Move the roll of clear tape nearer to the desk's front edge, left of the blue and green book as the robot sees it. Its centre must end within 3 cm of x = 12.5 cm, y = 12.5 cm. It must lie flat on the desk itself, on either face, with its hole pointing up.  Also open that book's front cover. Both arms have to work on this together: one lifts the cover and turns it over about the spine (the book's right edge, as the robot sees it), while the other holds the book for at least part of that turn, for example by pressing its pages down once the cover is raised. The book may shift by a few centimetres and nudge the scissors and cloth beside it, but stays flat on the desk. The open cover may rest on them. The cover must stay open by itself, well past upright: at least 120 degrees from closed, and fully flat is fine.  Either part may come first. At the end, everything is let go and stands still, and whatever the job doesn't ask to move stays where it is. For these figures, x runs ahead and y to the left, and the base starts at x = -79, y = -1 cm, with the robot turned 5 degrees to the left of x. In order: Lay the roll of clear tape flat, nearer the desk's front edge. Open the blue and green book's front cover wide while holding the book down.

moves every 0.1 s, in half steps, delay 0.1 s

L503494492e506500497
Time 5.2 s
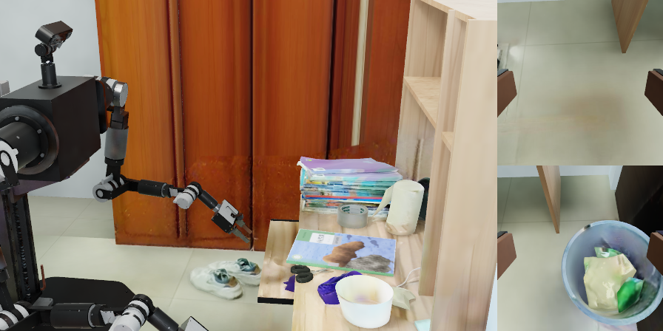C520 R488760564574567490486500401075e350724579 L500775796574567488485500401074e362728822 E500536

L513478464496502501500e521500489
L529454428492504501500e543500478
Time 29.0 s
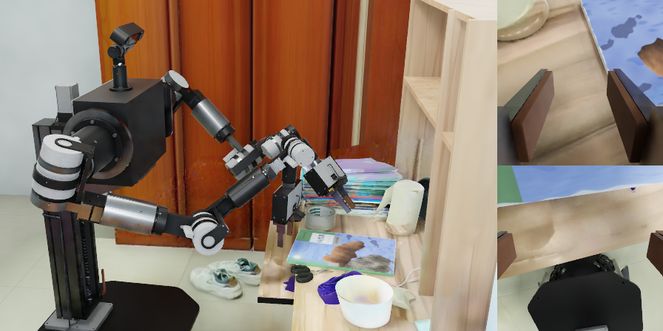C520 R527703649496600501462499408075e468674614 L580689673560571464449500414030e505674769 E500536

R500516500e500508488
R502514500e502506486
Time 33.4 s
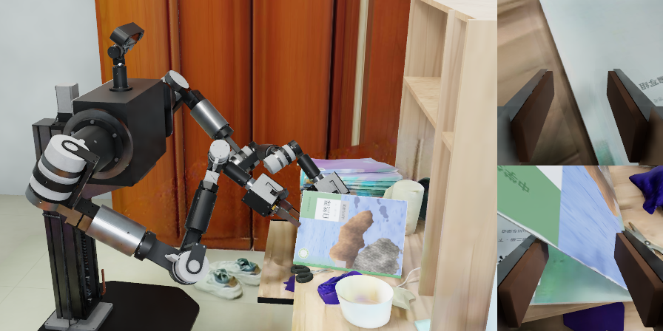C520 R538682637580554474470499405037e457696595 L580698661558570458442500419030e503674765 E500536

R499496492e490508504 L500506486
R499496494e490510510 L500504488500502500500
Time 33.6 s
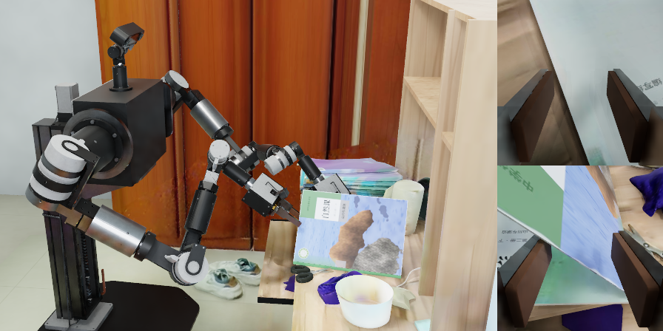C520 R538681636581554475471499404034e457697595 L580699659557570457440500420030e503673764 E500536

R500498498 L500504488500504500500
R500498498 L500506490
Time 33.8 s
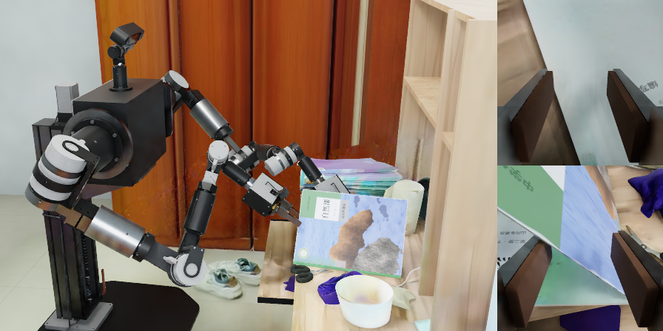C520 R538681635581554475471499404033e456697595 L580700658557570456439500421030e503673763 E500536

R499498496 L500504490500502498500
R499498496 L500504490
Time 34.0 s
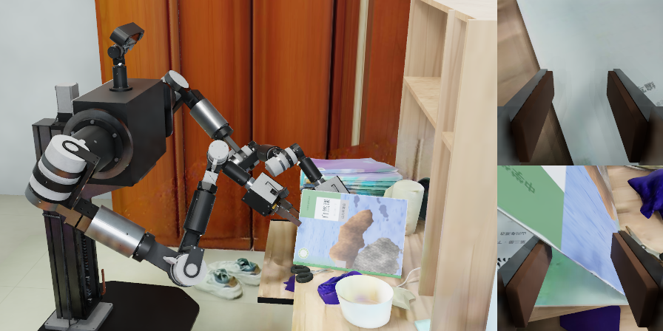C520 R538681635581554476471499404033e456697595 L580700657556570456439500421030e503673763 E500536

L499506492500502500500
L499504492
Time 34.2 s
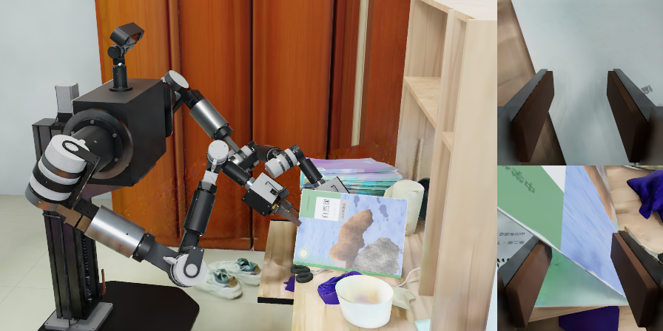C520 R538681635581554476471499404033e456697595 L580700656556569455438500422030e503673762 E500536

L499504494
L501504494500502500500
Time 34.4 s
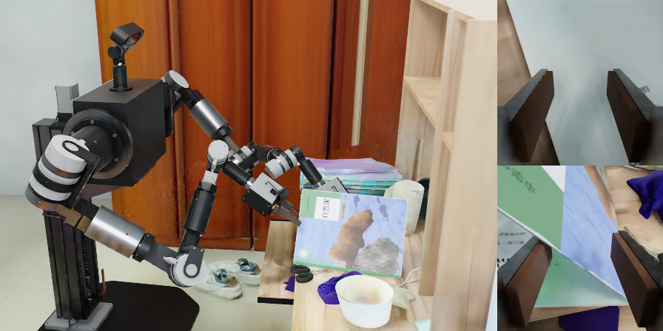C520 R538681635581554476471499404033e456697595 L580701655556570455438500422030e503673762 E500536

Re493506509 L501504494
Re492506510 L499504496
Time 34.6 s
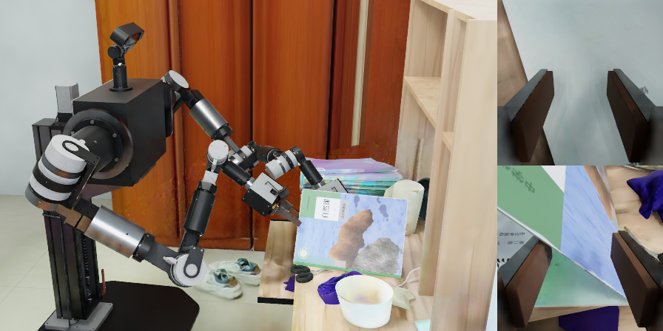C520 R538681635581554475471499404033e456698595 L580701654556570455437500422030e503673761 E500536

L499502496500502500500
L499502496
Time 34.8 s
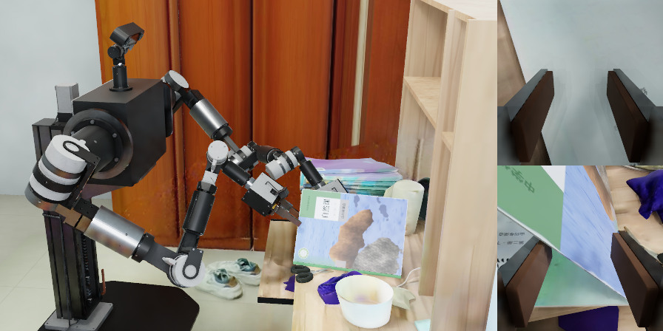C520 R538681635581554475471499404033e455698596 L580702654556570454437500422030e502672761 E500536

L500504498
L500504498
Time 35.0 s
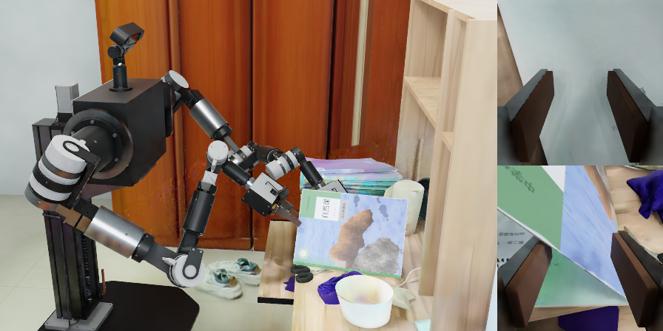C520 R538681635581554476471499404033e455698596 L580702654555570454437500423030e502672761 E500536

L500504498
L500504498
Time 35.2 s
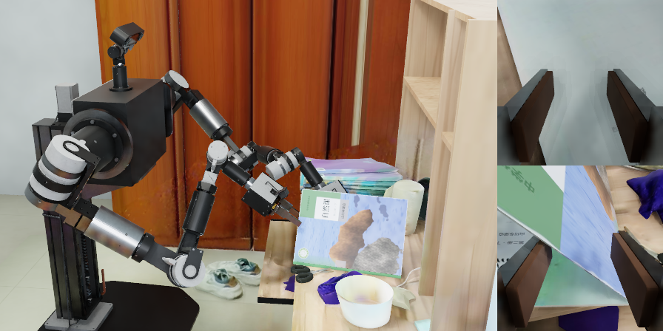C520 R538681635581554476471499404033e455698596 L580702654555570454437500423030e502673761 E500536

L500506498500502500500
L500504498
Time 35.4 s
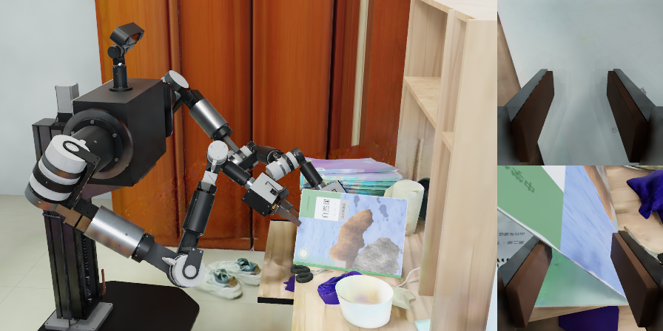C520 R538681635581554476471499404033e455698596 L580703653555569454436500423030e502673761 E500536

L500504500
L500506500
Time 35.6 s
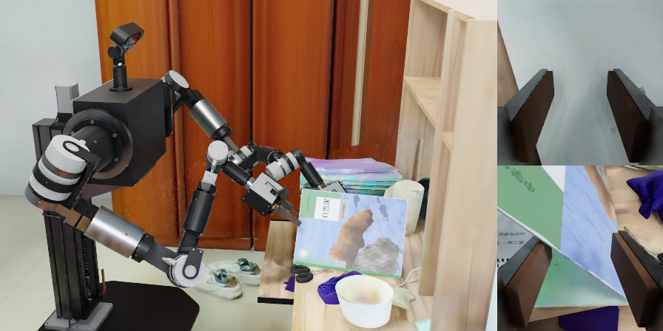C520 R538681635581554476471499404033e455698596 L580703653555569454436499423030e502673761 E500536

L500506500
hold
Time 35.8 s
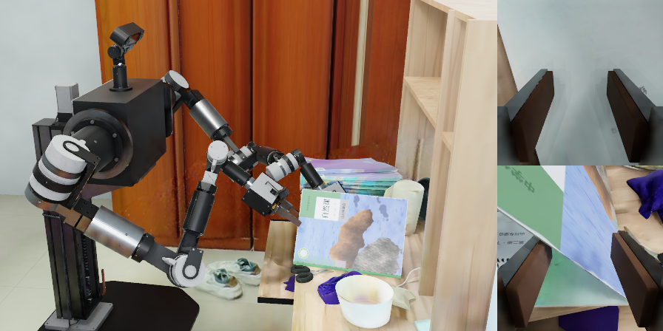C520 R538681635581554476471499404033e455698596 L580703653555569454436499423030e502673761 E500536

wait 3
L500504500
L500504500
hold
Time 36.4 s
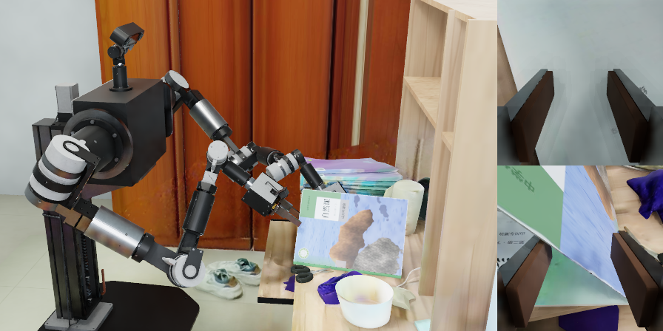C520 R538681635581554476471499404033e455698596 L580704653555569453436500423030e502673761 E500536

hold
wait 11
R496492490502498500492
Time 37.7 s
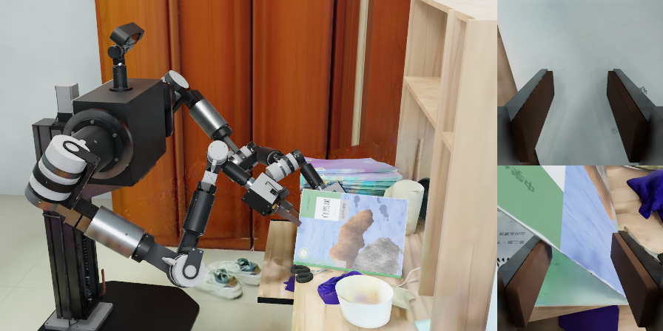C520 R538681635581554476471499404033e455698596 L580704653555569453436500423030e502673761 E500536

R495484481502496502492
R497490484
